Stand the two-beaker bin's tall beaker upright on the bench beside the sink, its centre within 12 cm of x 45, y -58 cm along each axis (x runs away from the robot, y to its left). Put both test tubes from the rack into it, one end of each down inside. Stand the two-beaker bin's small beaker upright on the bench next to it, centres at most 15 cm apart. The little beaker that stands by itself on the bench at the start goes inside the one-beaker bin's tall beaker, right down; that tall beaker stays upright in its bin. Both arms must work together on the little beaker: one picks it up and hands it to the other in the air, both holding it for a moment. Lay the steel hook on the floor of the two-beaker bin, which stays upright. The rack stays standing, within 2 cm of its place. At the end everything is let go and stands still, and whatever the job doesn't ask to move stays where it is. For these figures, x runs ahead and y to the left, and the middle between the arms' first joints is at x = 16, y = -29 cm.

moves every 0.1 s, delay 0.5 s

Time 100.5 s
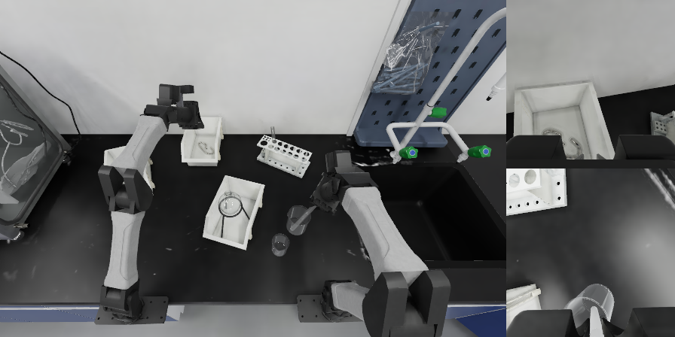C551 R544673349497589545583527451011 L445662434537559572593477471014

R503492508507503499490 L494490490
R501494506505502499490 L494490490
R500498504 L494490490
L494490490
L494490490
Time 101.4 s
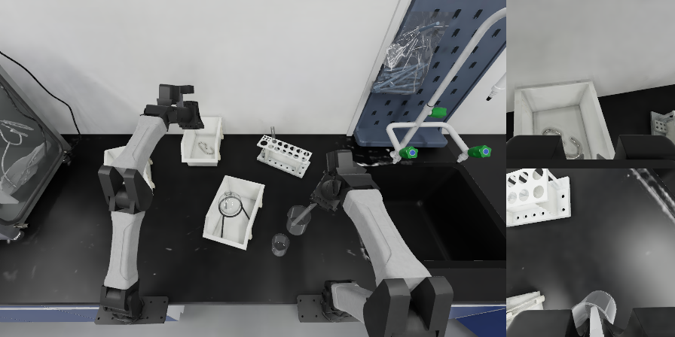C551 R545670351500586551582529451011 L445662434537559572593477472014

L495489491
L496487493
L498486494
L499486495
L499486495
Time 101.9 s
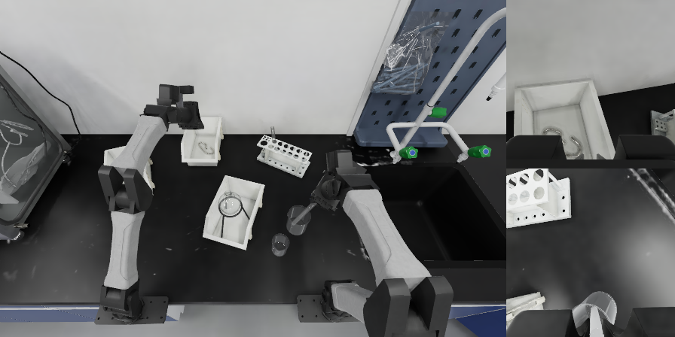C551 R545671351500586551582529450011 L444663433537560571593477471014

L499486495
L499486495
R500500500500500500525 L499486495
R500500500500500500525 L499486495
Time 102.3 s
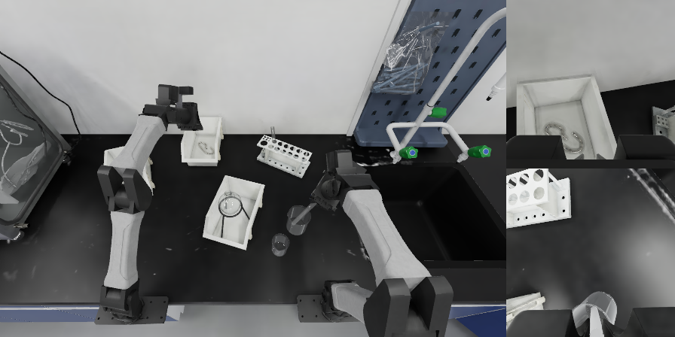C551 R545671351500586551582529450011 L444663433537561570593477471014

R500500500500500500522 L499486495
L499486495
L499487496
L499490497
L499496498
hold
R502487496 L499503499
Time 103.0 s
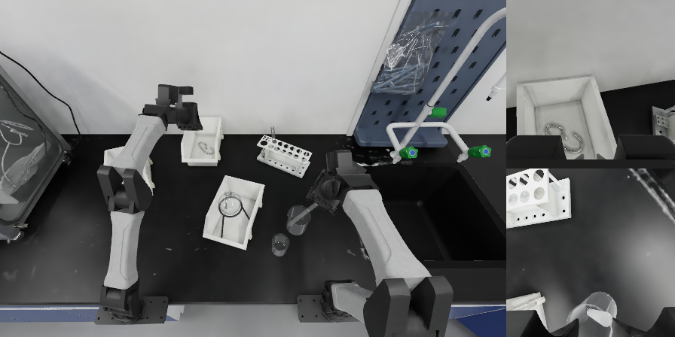C551 R545671351500586551582529450036 L444662432537561570593477471014

R503475493 L499503499
R504461492 L499502499
R504451492 L499502499
R501452499501497497500 L499502499
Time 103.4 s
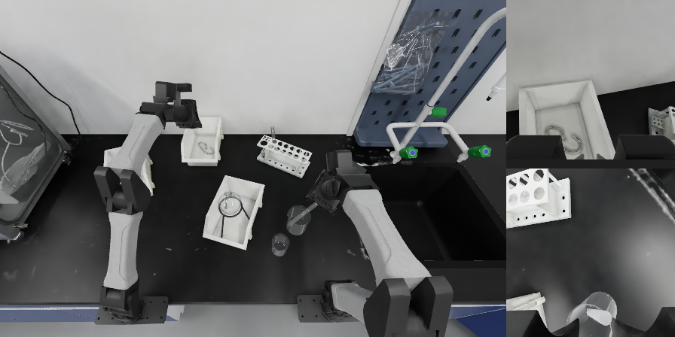C551 R545671351500586551582529450036 L444659432537560571593478470014

R499460503500496495500
R495472513500494493500
R491481520500492491500
R489487525501492489500
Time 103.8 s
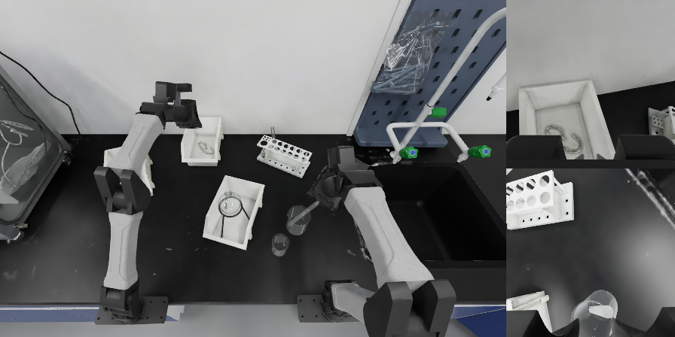C551 R545662352500585553582531451036 L444659432537560571593478470014

R489488529503492488500
R490488533505492488500
R490488538507492488500
R489487543510492488500
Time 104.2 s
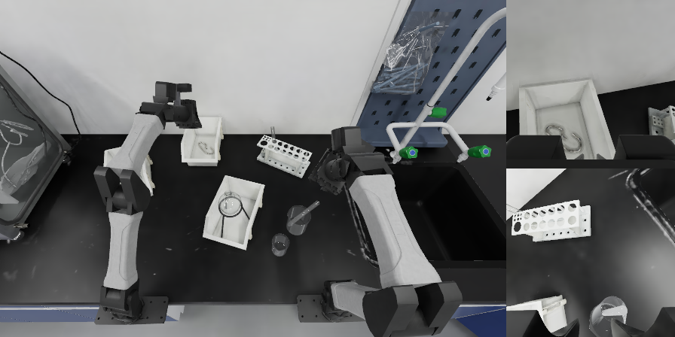C551 R542650358501581558584530456036 L444659432537560571593478470014

R487487545511492488500
R486487546511492488500
R486487547512492488500
R486487548512491488500
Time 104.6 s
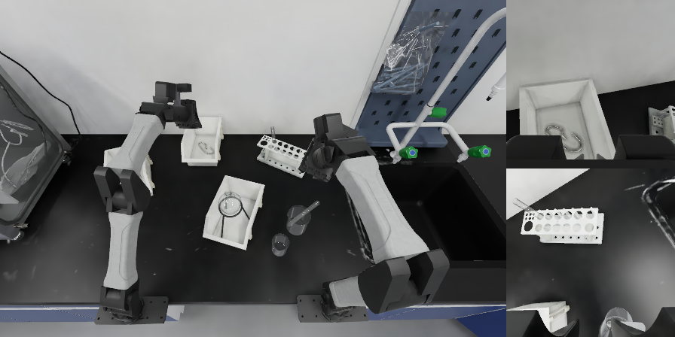C551 R537649367504580560590522464036 L443659432537560571593478470014

R485487547512491488500
R485487548512491489500
R484487547512491489500
R484488547512491489500
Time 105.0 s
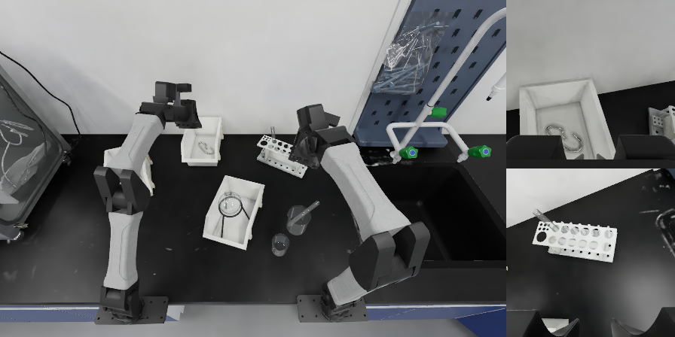C551 R531648379507575566595515473036 L443659432537560571593478470014

R484488547511491488500
R484489547511491488500
R484491547511492488500
R485493546511492488500
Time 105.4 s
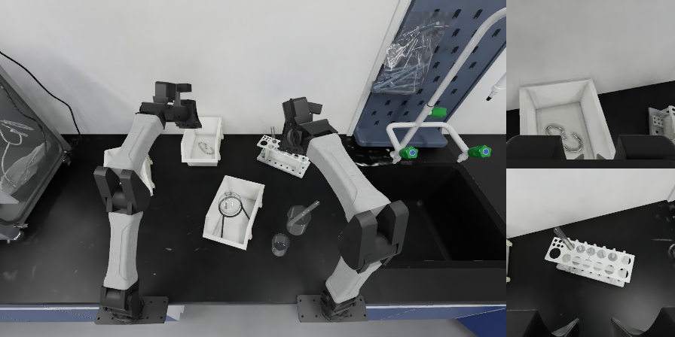C551 R526648392508568573598508482036 L443659432537560571593478470014

R485495546510492488500
R486498547510492489500
R488501545509492490500
R493500533507494492500
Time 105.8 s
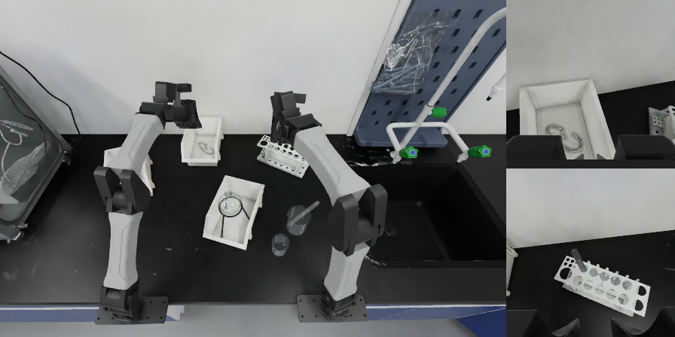C551 R520648405508561579600499491036 L443659432537560571593478470014

R496503527506496494500
R498504524505497495500
R499505525505497496500
R500506522504497496500
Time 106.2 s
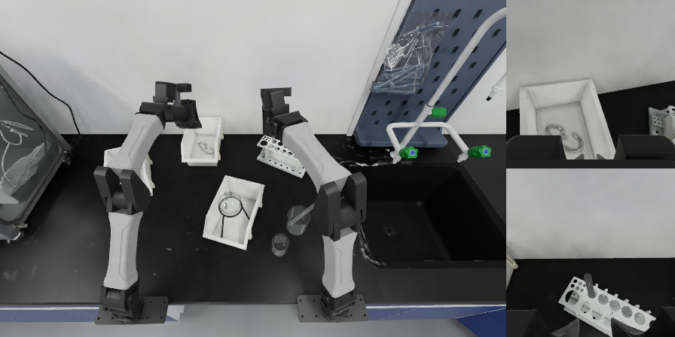C551 R515650418507554584600491498036 L443659432537560571593477470014

R501506518503498497500
R501504516503498498500
R502504514503498498500
R502506514502498498500
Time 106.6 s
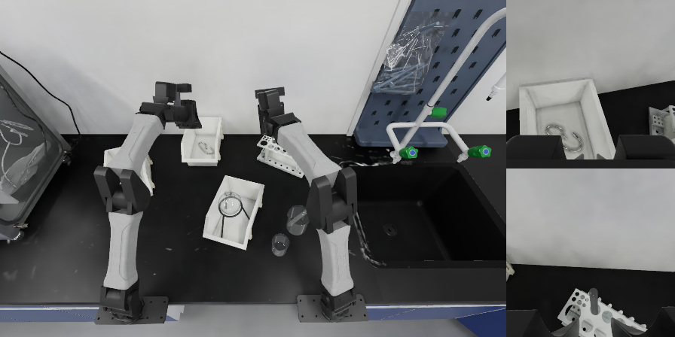C551 R513653424506551586599487501036 L443660432537560571593477470014

R503509513
R504513512
R505514511
R506511510
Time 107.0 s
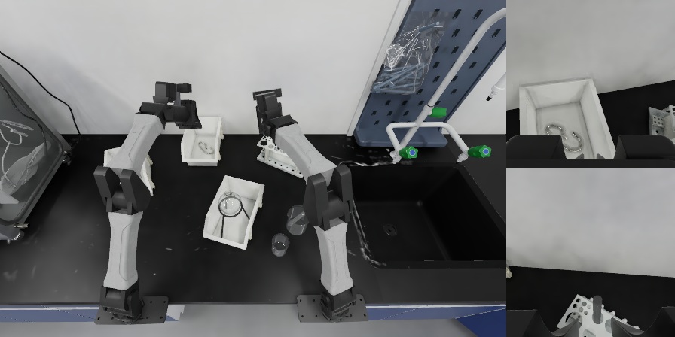C551 R513655427506549587599486502036 L443660432537560571593477470014

R506509508
R506508507
R505509507
R505509506
